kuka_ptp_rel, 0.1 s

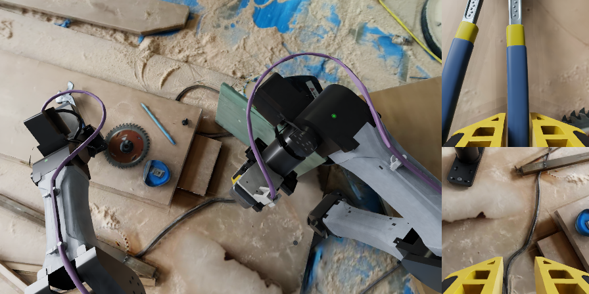R joints 7 71 74 -89 -45 -94, 174 -73 235, -3 70 -71, 98 17 12, 20. L joints -7 124 95 -29 4 1, 534 135 74, 53 -13 -84, -17 -98 5, 13. Camera 152 1 769, 21 -16 -96, -62 -78 0

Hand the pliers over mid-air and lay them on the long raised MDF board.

R: GRIP(19.0)
L: PTP_REL {A1 0.04, A2 0.20, A3 -0.39, A4 0.66, A5 0.15, A6 0.14}
L: GRIP(0.0)
